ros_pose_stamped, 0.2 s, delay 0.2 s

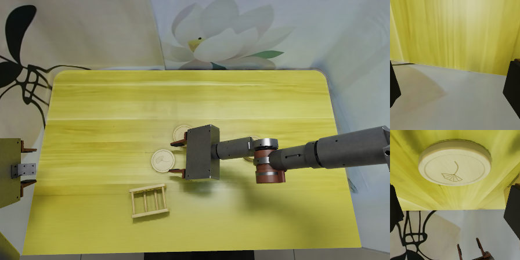R 423 86 56, 3 76 -64, -100 5 1, 72. L 385 455 146, 29 1 -96, -96 -1 -29, 72. Camera 273 50 771, 31 -3 -95, -1 -100 3
right_pose: {position: {x: 0.4229, y: 0.0858, z: 0.0556}, orientation: {x: -0.625, y: 0.657, z: 0.294, w: 0.303}}
right_gripper: {position: 0.0720}
left_pose: {position: {x: 0.3850, y: 0.4555, z: 0.1457}, orientation: {x: -0.703, y: 0.696, z: -0.101, w: 0.105}}
left_gripper: {position: 0.0720}

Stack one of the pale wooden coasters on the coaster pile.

right_pose: {position: {x: 0.4204, y: 0.0928, z: 0.0357}, orientation: {x: -0.625, y: 0.656, z: 0.293, w: 0.303}}
left_pose: {position: {x: 0.3849, y: 0.4557, z: 0.1459}, orientation: {x: -0.703, y: 0.696, z: -0.102, w: 0.106}}
